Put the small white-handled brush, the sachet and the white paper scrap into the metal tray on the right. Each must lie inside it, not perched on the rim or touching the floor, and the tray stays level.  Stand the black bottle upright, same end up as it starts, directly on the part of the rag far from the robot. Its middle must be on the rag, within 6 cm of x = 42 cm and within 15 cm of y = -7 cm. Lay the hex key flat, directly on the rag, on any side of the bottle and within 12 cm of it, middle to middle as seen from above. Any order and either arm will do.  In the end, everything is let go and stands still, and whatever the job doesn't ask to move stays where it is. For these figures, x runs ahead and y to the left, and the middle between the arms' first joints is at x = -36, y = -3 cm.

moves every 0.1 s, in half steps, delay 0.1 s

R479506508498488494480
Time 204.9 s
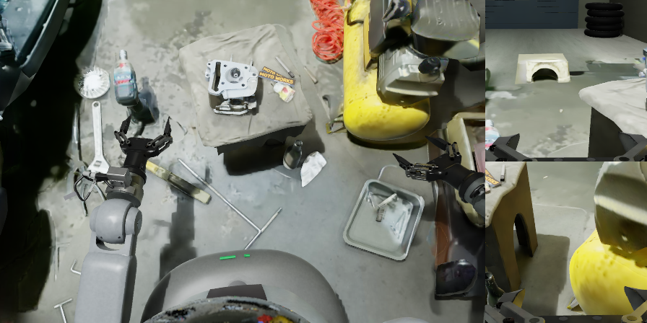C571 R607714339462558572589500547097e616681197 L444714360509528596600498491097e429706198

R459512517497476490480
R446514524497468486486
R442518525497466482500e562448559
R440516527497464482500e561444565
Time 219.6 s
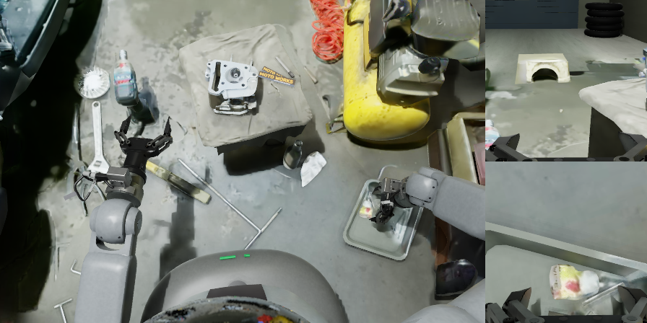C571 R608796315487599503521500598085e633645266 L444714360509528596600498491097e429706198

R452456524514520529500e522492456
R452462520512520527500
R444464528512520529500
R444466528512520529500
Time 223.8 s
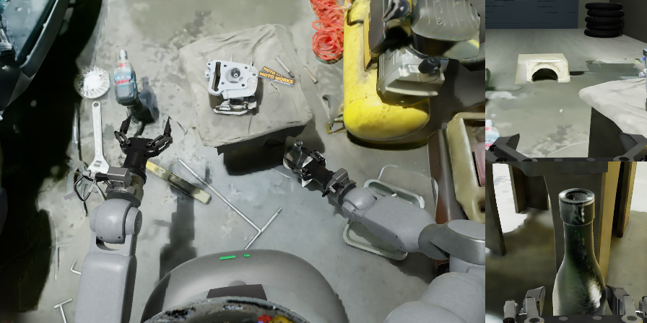C571 R544789360444547568578501563058e615679265 L444714360509528596600498491097e429706198

R500498504500500498460
R502498504500500498460
R508490495500500500460
R517480483
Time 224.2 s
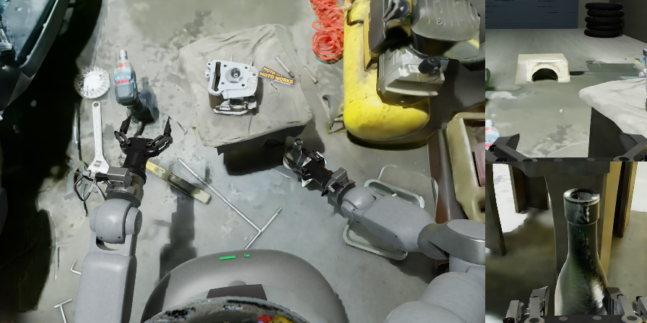C571 R543789361444547568578501563050e615679265 L444714360509528596600498491097e429706198

R533464464
R542454449
R549446440
R551442438e561444443
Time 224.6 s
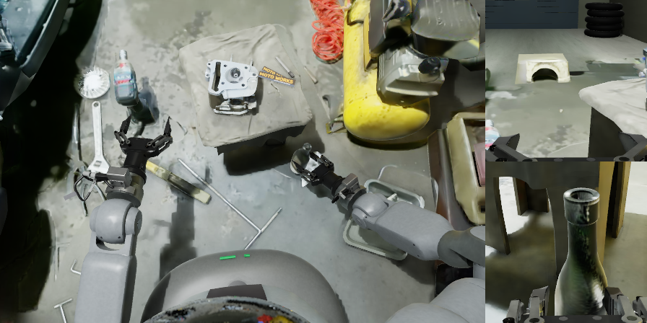C571 R550782353445548568578501563050e623672260 L444714360509528596600498491097e429706198

R531462460e537466459
R515482489
R498488506
R496494504
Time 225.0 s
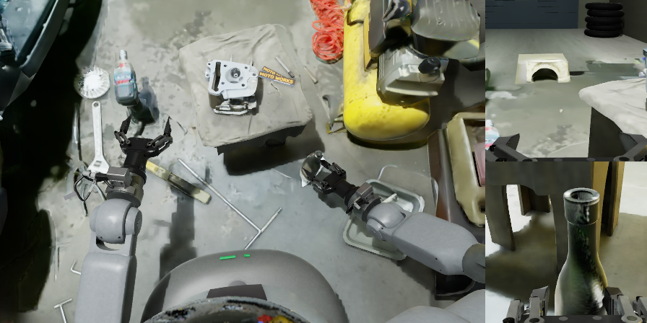C571 R555777346445548568578501563050e630666254 L444714360509528596600498491097e429706198

R498494504
R498494504
R498494504
R500496504
R500496504
R500496504
R500496504
R500496504
R500496502
hold
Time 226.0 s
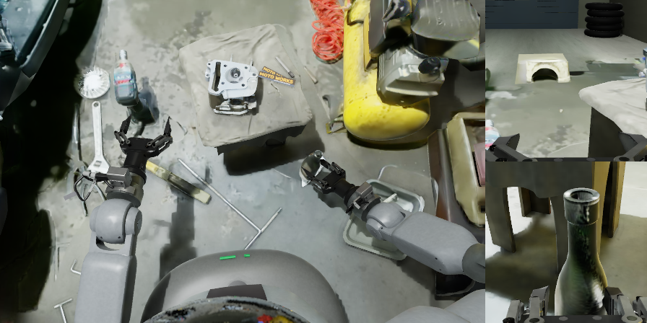C571 R555776347444548568578501563050e630665254 L444714360509528596600498491097e429706198

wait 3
R516464503500508500490
R531428509500516500490
R541400515500522500490
R541392517500524500490
R534386523500522500490
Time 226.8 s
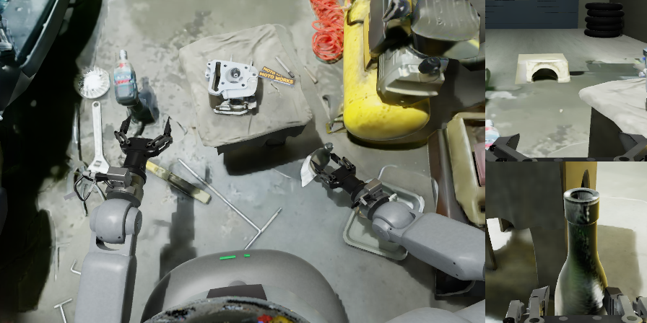C571 R562762349454548575585500552050e635656250 L444714360509528596600498491097e429706198

R530386530500520500490e525444464
R521386544502518500490e518456471
R512388553502516502490
R501390560502514502490
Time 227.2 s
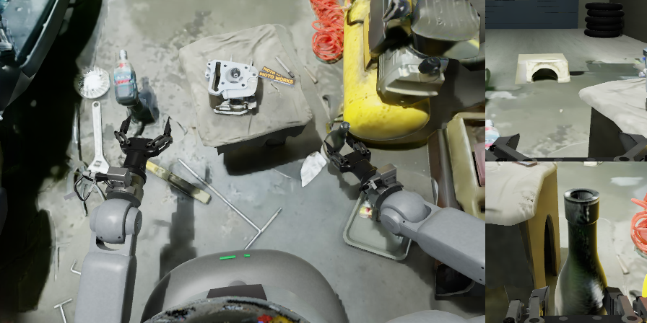C571 R567743355464549580591500541050e640646244 L444714360509528596600498491097e429706198

R497392564502512500490
R489396565502510500490
R485396567502510500490
R479398567502510502490
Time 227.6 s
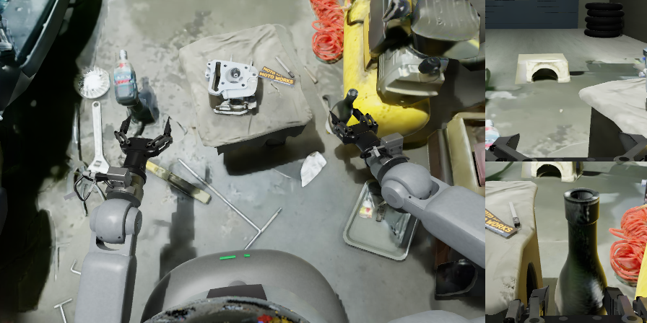C571 R568720369473549583595500531050e640642245 L444714360509528596600498491097e429706198

R471396566502508502490
R465398563502508502490e483536537
R461396563502510502490e476544546
R451398562504508502490
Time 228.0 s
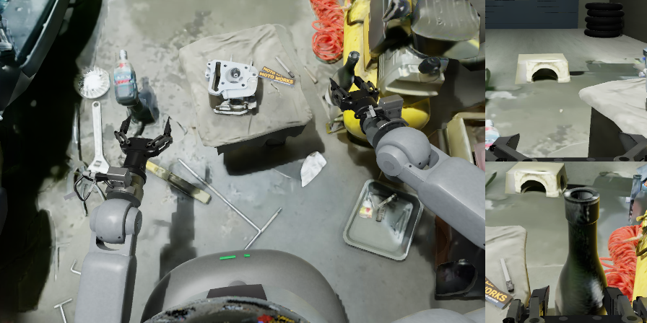C571 R564701382480549585597500523050e638646252 L444714360509528596600498491097e429706198

R445398564504506502490
R441418562502506502490
R437426559
R436450549
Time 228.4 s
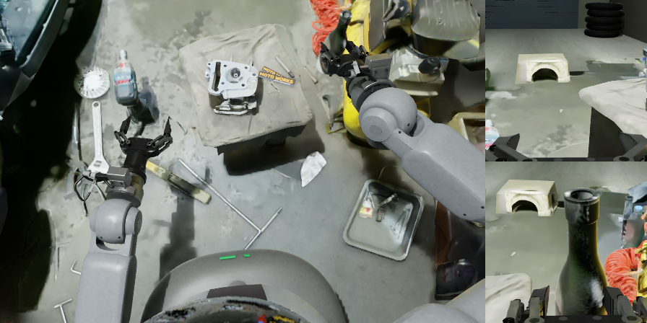C571 R554682394485548587598500518050e631652265 L444714360509528596600498491097e429706198

R440460543
R441476539e459492563
R437480539e461482563
R437492539500496498490
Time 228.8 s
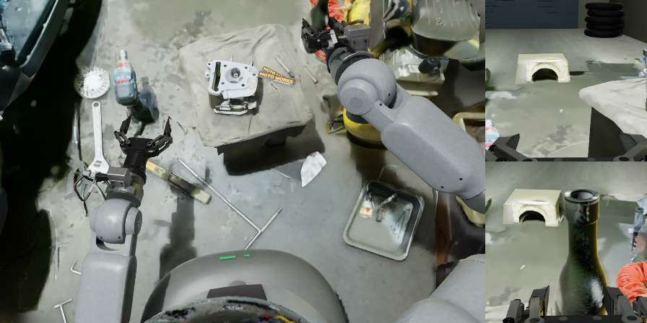C571 R543674403484547587598501518050e622654278 L444714360509528596600498491097e429706198

R433500537498494500490
R431506535498492500490
R431506535500492500490e462480545
R433516533500490500490e464474543
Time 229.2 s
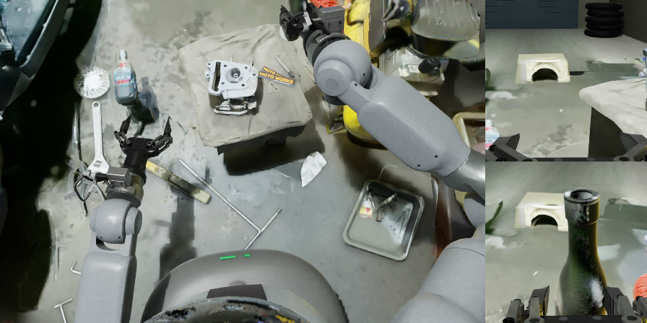C571 R530673410481547586598501522050e614653288 L444714360509528596600498491097e429706198

R435522531498490498490
R440534529498490498490
R436532529500488498490
R442540527498486500490e466488527
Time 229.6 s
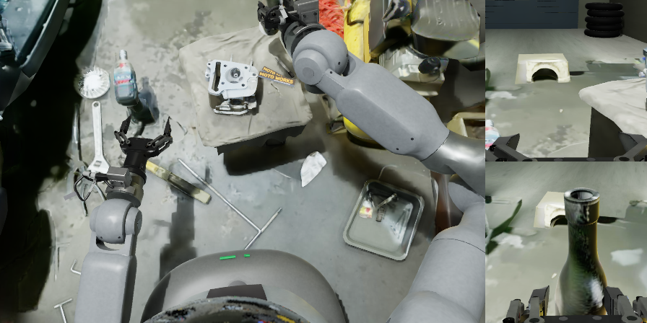C571 R519676416475547585596501528050e607650295 L444714360509528596600498491097e429706198

R444546526498486500490e470484526
R456556523498486498490
R461566517498484498490
R481544511500492498490
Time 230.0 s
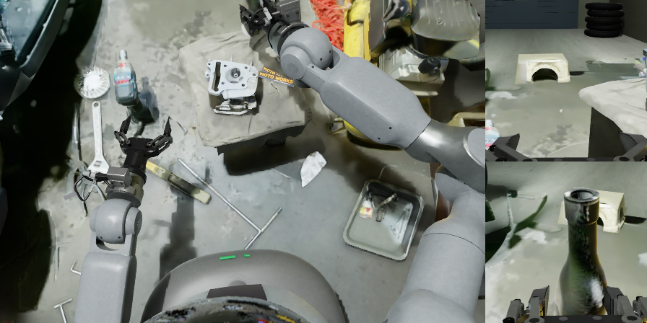C571 R507685421465547581592501540050e601649300 L444714360509528596600498491097e429706198

R492546505498494498490
R488546503498490500490
R494552504498492500490
R500536502
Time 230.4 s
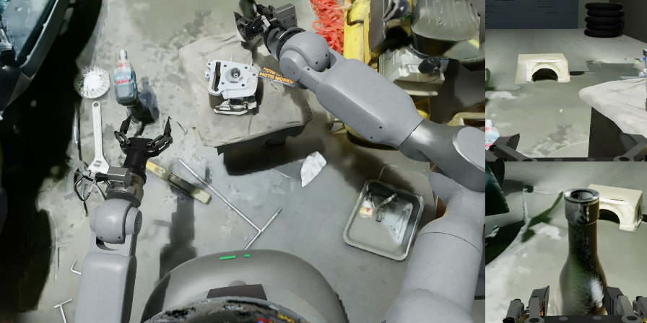C571 R504692422460547579589501545050e599650300 L444714360509528596600498491097e429706198

R498530500e498496504
R496526500e498496504
R498528498
R500522498500498500490
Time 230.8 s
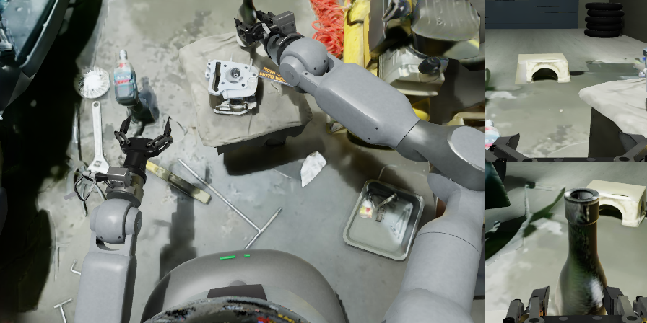C571 R504698423459547578589501546050e599650300 L444714360509528596600498491097e429706198

R498524498
R500524498
R500522500
R498520498
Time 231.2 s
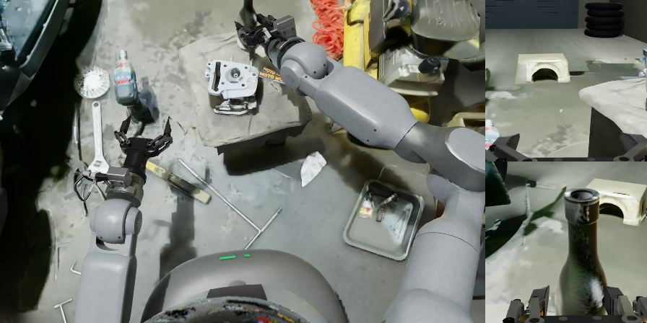C571 R504701423458547578588501547050e598651300 L444714360509528596600498491097e429706198

R498516498
R498510498
R498506500
R498506500
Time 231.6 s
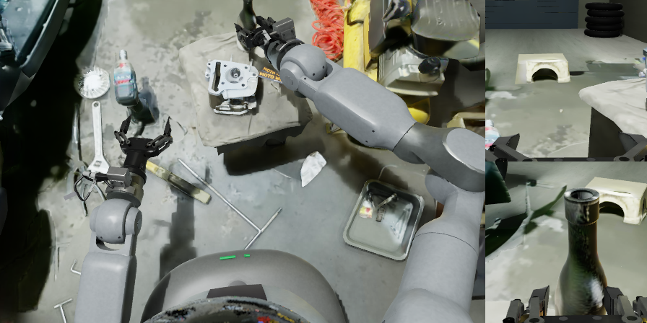C571 R504702423458547578588501547050e598652300 L444714360509528596600498491097e429706198

R498506498
R498504498
R498506498
R498506498
R498506498
R498506498
R498506498
R498504498
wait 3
R500500500500500500533
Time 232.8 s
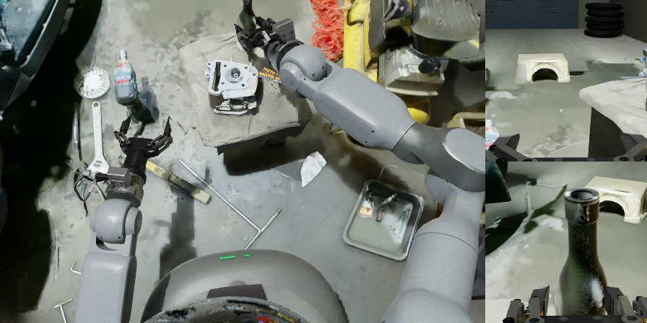C571 R504703422458547578588501547050e598652300 L444714360509528596600498491097e429706198

R500500500500500500533
R500500500500500498529
R500502500498500498511
hold
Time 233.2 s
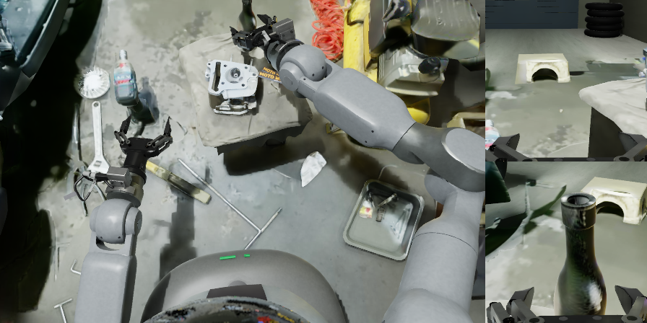C571 R504703423459547578588500547081e598652300 L444714360509528596600498491097e429706198

hold
hold
hold
R514478475
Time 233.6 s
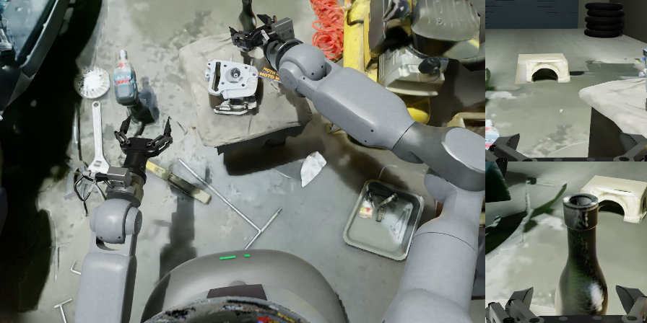C571 R503703423459547578588500547082e599652300 L444714360509528596600498491097e429706198

R526454450
R537436441
R537436439500498500500
R546464447491496493500
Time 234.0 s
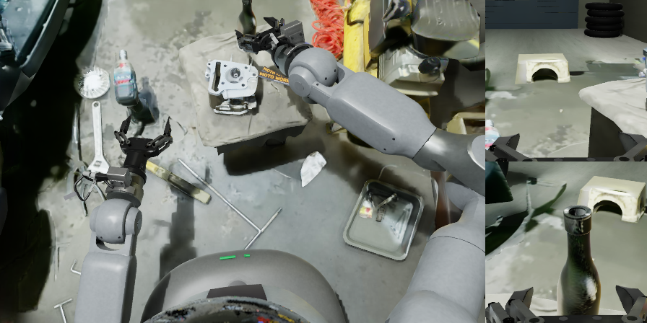C571 R508695413459548577588500547082e606648296 L444714360509528596600498491097e429706198

R557488460483496489500
R560504471479496484500
R555514470477496480500
R554524472477496480460e514444499
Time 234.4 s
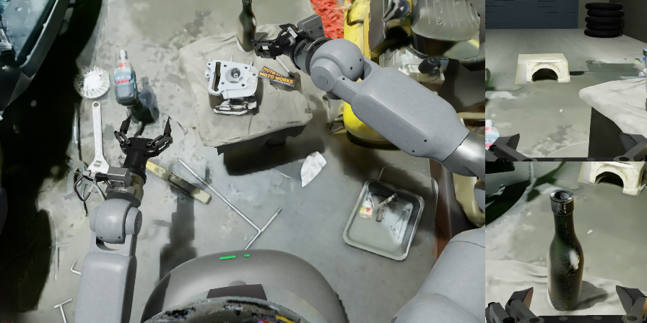C571 R518693404461562568587498550082e614641292 L444714360509528596600498491097e429706198

R558532475477494482460e512424501
R568540475477496482460
R566546473475498482474
R542534481485498489486e489416507
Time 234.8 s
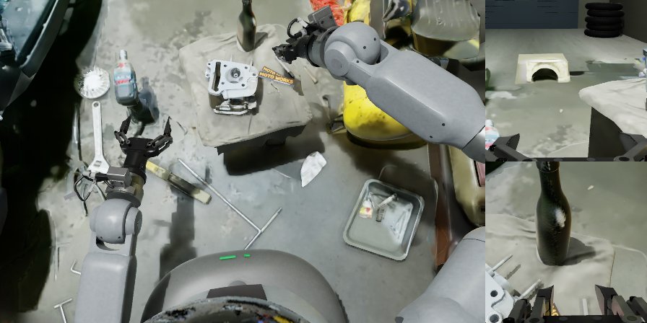C571 R527697400465574557584498554041e615629292 L444714360509528596600498491097e429706198

R535530485487498489494
R534536475481498488500
R532526480483498491500e473434512
R523518490491498491500
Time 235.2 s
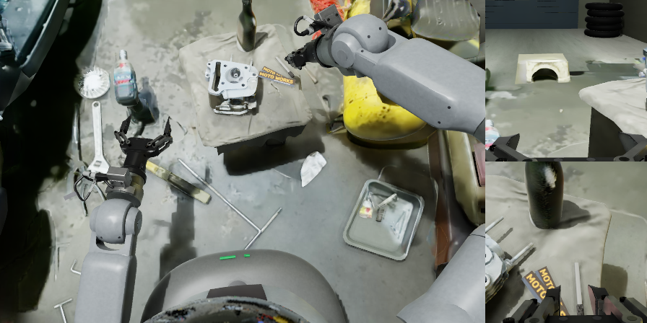C571 R534704394470584545583499556026e612614294 L444714360509528596600498491097e429706198

R523522490493498491500
R517520485490498495500
R515512491492500495500
R515512493494500496500e477466506
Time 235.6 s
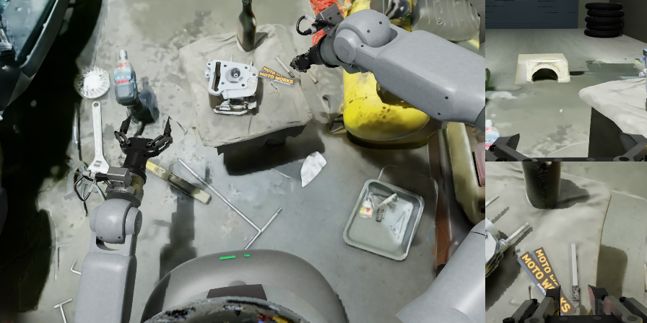C571 R538707392473588540582499557026e609607295 L444714360509528596600498491097e429706198

R511512491494500496500e477466506
R517512493494500496500
R513512491492498495500
R510508495e477472506
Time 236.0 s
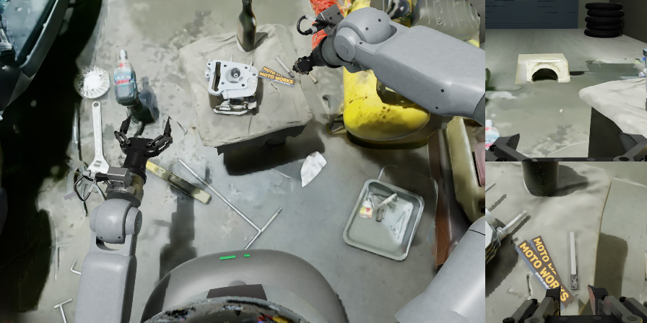C571 R540709390475590535582500557026e605602296 L444714360509528596600498491097e429706198

R504502500e480474504
R506504500
R504504498
hold
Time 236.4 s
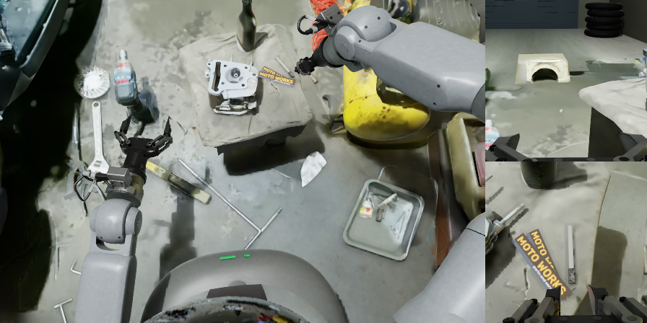C571 R541709390476591534582500558026e602599297 L444714360509528596600498491097e429706198

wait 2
R489518515
R478534530
R471546534
R471542536e437508537
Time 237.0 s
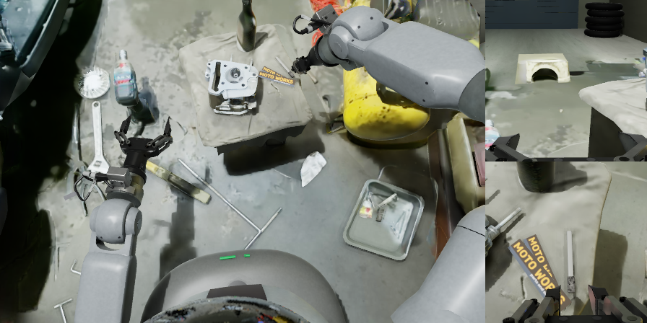C571 R538714394476591534582500558026e598601300 L444714360509528596600498491097e429706198

R473542536e431506535
R481548533
R488540521
R491526511
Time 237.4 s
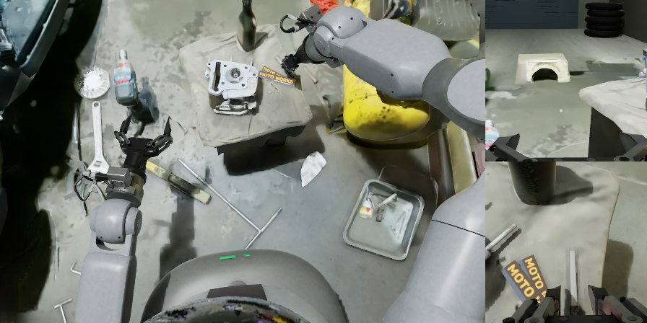C571 R533722400476591534582500558026e588604307 L444714360509528596600498491097e429706198

R495512508e469490510
R496510502e467484507
R504508500500498498474
R504506500500498500474
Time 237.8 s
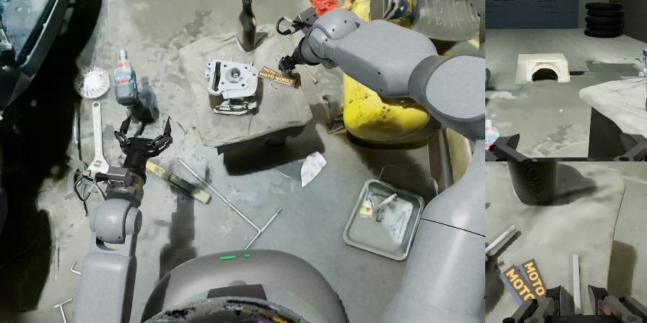C571 R532724401475591534582501558021e583604308 L444714360509528596600498491097e429706198

R504504500500498498484
R502504500500500498494e488494503
R500488500500500500494e486482499
R502474498500500500494
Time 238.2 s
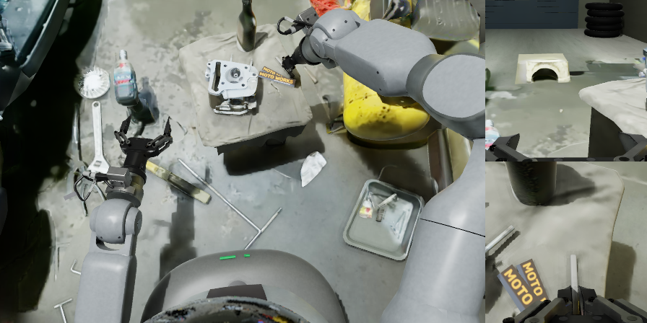C571 R532724401475591534581500558007e582603308 L444714360509528596600498491097e429706198

R502438500
R500416498
R500440502
R500484498
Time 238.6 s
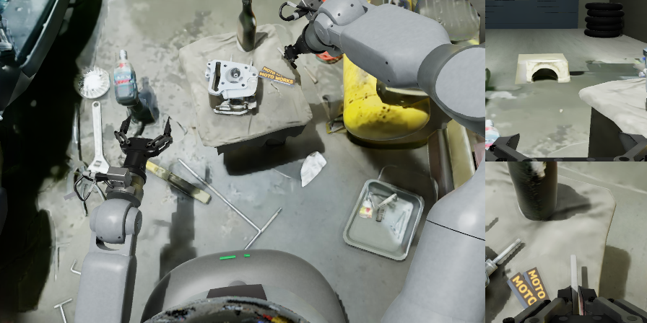C571 R532712402475590535582500558007e582596306 L444714360509528596600498491097e429706198

R501508492
R500506494e492498501
R500506496e492498501
hold
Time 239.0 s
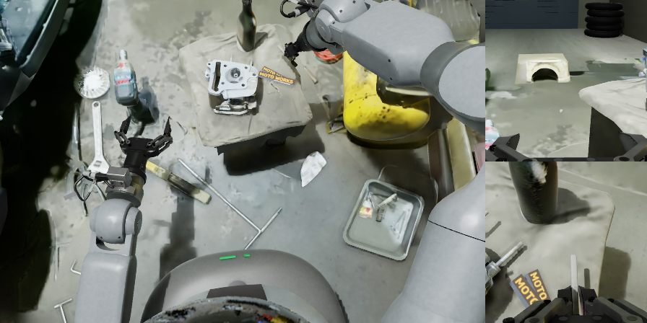C571 R532711401475591534582500558007e582594305 L444714360509528596600498491097e429706198

hold
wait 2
R522500480502504502494
R543500461504508504494
R560506449504510506494
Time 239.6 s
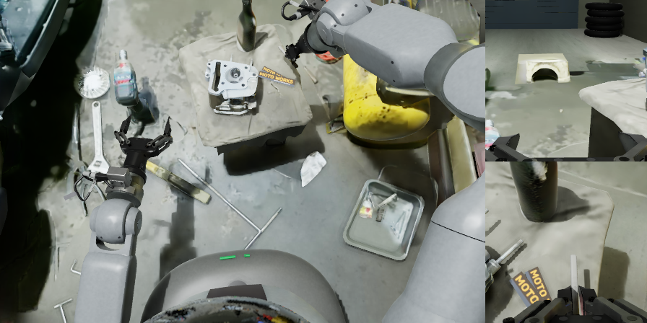C571 R534710400475590536582500557007e584593304 L444714360509528596600498491097e429706198

R559510444504510506494
R557512442502512506494e553478460
R555514442502512506494e549482462
R555520442502510504494
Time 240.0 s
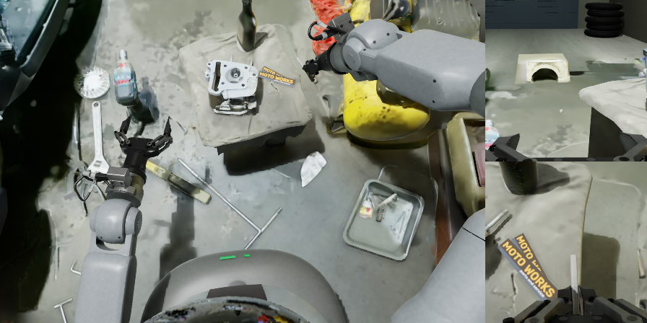C571 R545711390474587541586502550007e596589296 L444714360509528596600498491097e429706198

R553526440500510502494
R551528444498510502494
R547530443496508502494
R546536445496508500494
